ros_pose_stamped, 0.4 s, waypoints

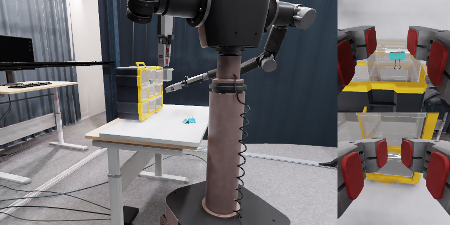R 606 17 152, 54 77 -34, 81 -58 -2, 26. L 381 142 325, 6 2 -100, -72 70 -3, 51. Camera -808 679 355, 88 -42 -23, -43 -90 0
right_pose: {position: {x: 0.6062, y: 0.0172, z: 0.1517}, orientation: {x: -0.730, y: -0.369, z: -0.507, w: 0.271}}
right_gripper: {position: 0.0256}
left_pose: {position: {x: 0.3806, y: 0.1422, z: 0.3254}, orientation: {x: -0.389, y: 0.921, z: -0.004, w: 0.032}}
left_gripper: {position: 0.0514}

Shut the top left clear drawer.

right_pose: {position: {x: 0.6060, y: 0.0176, z: 0.1520}, orientation: {x: -0.732, y: -0.367, z: -0.506, w: 0.272}}
right_gripper: {position: 0.0257}
left_pose: {position: {x: 0.3755, y: 0.1367, z: 0.3112}, orientation: {x: -0.388, y: 0.921, z: -0.002, w: 0.029}}
left_gripper: {position: 0.0509}
